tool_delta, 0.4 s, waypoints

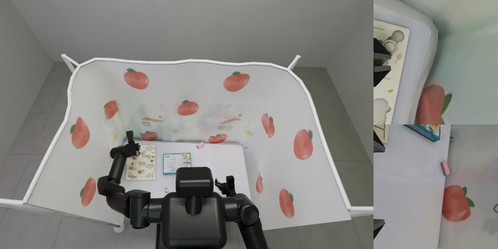R 266 1353 365, -13 59 80, 99 1 15, 86. L -385 1420 631, -11 88 47, 97 0 23, 10. Camera 1499, 1 86 51, 100 -1 0

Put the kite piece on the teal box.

R500500500500500500501 L418626450487499525495
